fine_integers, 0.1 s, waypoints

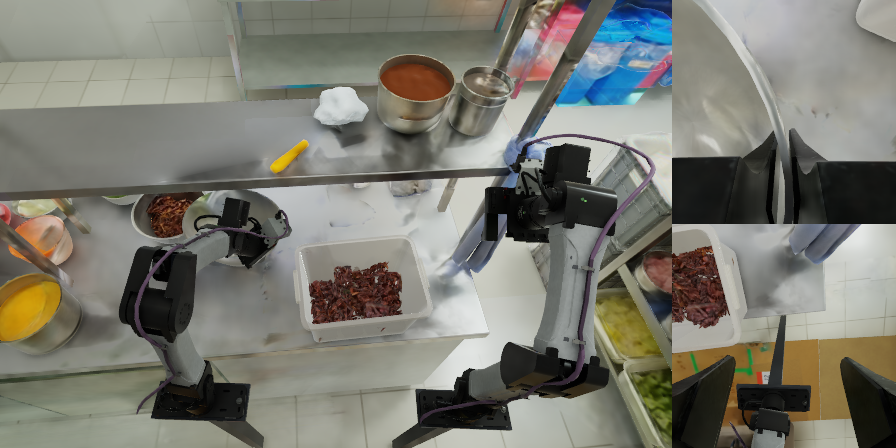R 277 -339 450, 51 1 -86, 0 -100 -2, 87. L 369 210 154, 37 -41 -83, -84 -54 -11, 7. Camera -162 16 1117, 56 -1 -83, 2 -100 3
27679,-33932,45047,-30138,10,-8300,8700,36852,21039,15428,24728,-14056,8186,681

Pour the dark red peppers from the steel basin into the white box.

27671,-33933,45063,-30137,7,-8307,8700,43935,18839,12823,23268,-17634,8194,0
